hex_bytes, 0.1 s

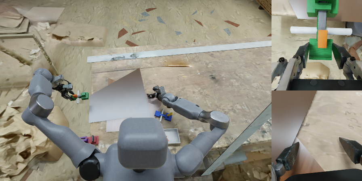R 170 1132 774, -33 66 67, 88 -3 47, 86. L -467 1009 632, 36 93 6, 17 0 -98, 46. Camera 1141, 2 82 57, 100 -2 0

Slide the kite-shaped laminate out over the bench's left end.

8117D380F800800800052800800800800800800FFF
